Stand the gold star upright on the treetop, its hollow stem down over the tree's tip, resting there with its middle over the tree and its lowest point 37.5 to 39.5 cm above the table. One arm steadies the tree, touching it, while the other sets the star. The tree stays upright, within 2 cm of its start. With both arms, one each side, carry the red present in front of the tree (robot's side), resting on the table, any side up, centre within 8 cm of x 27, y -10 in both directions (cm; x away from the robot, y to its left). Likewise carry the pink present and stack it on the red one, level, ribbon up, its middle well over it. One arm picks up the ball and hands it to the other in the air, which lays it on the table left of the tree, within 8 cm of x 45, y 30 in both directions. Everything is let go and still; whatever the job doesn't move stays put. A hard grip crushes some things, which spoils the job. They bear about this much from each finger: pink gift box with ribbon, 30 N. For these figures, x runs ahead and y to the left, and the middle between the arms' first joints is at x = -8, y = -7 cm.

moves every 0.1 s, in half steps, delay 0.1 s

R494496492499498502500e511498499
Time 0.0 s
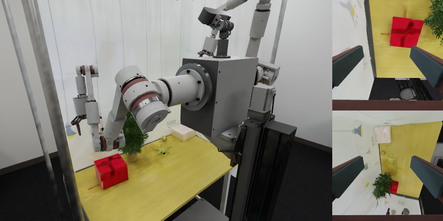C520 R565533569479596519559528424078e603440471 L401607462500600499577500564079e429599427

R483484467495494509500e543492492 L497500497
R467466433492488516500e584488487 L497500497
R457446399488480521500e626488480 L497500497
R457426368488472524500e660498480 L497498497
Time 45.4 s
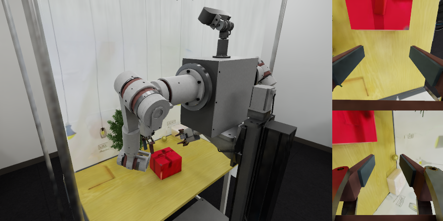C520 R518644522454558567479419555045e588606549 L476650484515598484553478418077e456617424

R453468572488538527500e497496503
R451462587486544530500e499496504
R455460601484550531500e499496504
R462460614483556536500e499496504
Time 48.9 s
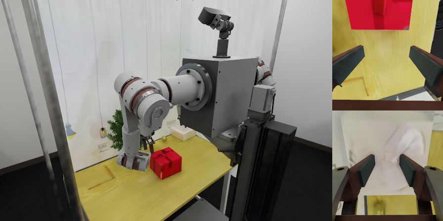C520 R541667618514598512567500425045e590607549 L476650484515598484553478418077e456617424

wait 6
R502506501
R502508501
hold
hold
R501500498
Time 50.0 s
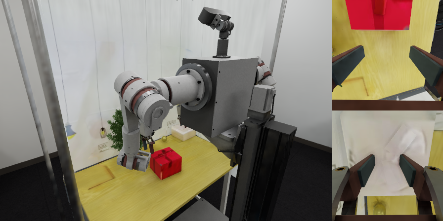C520 R540667619514598512567500425045e590608549 L476650484515598484553478418077e456617424

R500500497
R499502494
R503502490
R504502483
R506502477
R505502473
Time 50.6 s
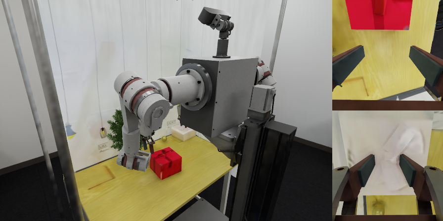C520 R541667616514598513567501425045e591609547 L476650484515598484553478418077e456617424

R505502473
R506502474
R505502473
R505502473
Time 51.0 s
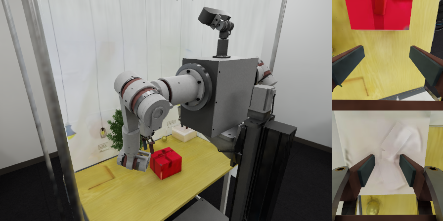C520 R542667611514598513566501425045e593612543 L476650484515598484553478418077e456617424

R506502471
R504502477
R504504477
R502502473
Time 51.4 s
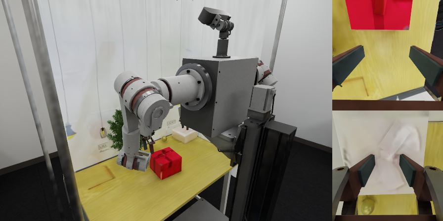C520 R543667606514598513566501425045e594615540 L476650484515598484553478418077e456617424

R502502470
R501502477
R501502477
R500502472
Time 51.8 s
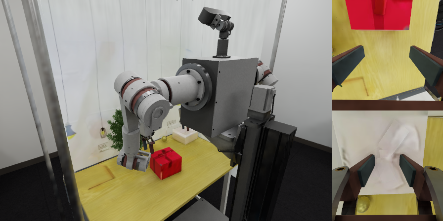C520 R544667601514598513566501425045e595617536 L476650484515598484553478418077e456617424

R499502470
R499502476
R498502477
R496502473
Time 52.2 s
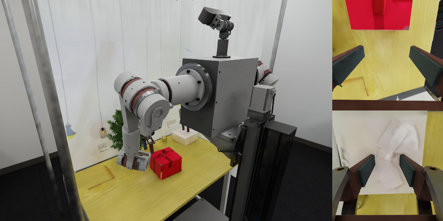C520 R543667595514598513566501425045e595619533 L476650484515598484553478418077e456617424

R496502471
R496502476
R496502476e508504496
R493502474e508504496
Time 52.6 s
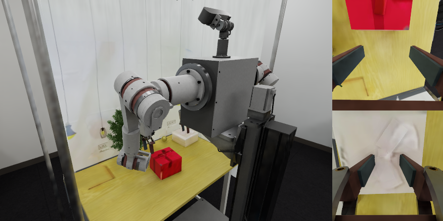C520 R542667590513598513566501425045e596620530 L476650484515598484553478418077e456617424

R493500474
R495500478
R494502476
R492502472
